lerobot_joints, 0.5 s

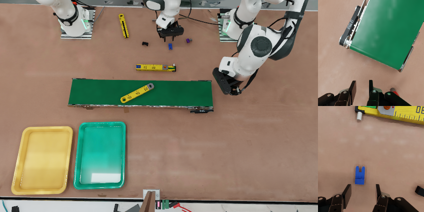R joints 91 28 -12 -113 6 142 68, 112 81 67, 4 1 -100, 15 -99 0, 47. L joints -38 2 20 -134 -1 136 47, 479 358 163, 0 0 -100, -91 -41 0, 27. Camera 865 19 1036, -32 1 -95, -1 100 1
{"right_j1.pos": 91.5, "right_j2.pos": 28.4, "right_j3.pos": -12.4, "right_j4.pos": -113.5, "right_j5.pos": 5.6, "right_j6.pos": 141.5, "right_j7.pos": 68.0, "right_grip.pos": 53, "left_j1.pos": -38.4, "left_j2.pos": 1.8, "left_j3.pos": 19.6, "left_j4.pos": -134.2, "left_j5.pos": -1.0, "left_j6.pos": 136.3, "left_j7.pos": 47.2, "left_grip.pos": 30}

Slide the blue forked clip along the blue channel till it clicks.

{"right_j1.pos": 90.5, "right_j2.pos": 32.7, "right_j3.pos": -10.9, "right_j4.pos": -109.7, "right_j5.pos": 8.8, "right_j6.pos": 141.1, "right_j7.pos": 68.9, "right_grip.pos": 53, "left_j1.pos": -38.4, "left_j2.pos": 1.8, "left_j3.pos": 19.6, "left_j4.pos": -134.2, "left_j5.pos": -1.0, "left_j6.pos": 136.3, "left_j7.pos": 47.2, "left_grip.pos": 30}
